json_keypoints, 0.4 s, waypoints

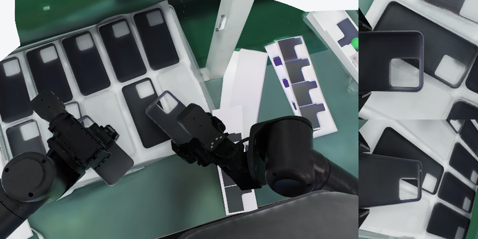R 326 -18 87, 56 30 -77, 50 -86 3, 79. L 335 196 90, 5 4 -100, 51 -86 0, 79. Camera 183 42 865, 22 -6 -97, -27 -96 0
{"right": {"points": [258.5, -54.7, 178.9, 301.4, 24.6, 85.4, 351.2, -60.9, 88.2]}, "left": {"points": [328.5, 191.4, 209.6, 360.1, 152.9, 89.7, 309.9, 238.4, 90.0]}}

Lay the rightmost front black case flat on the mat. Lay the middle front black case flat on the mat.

{"right": {"points": [209.0, -60.4, 178.0, 214.1, 27.3, 85.8, 287.3, -16.9, 87.5]}, "left": {"points": [246.6, 221.7, 205.4, 286.0, 204.5, 85.4, 212.9, 249.6, 85.7]}}
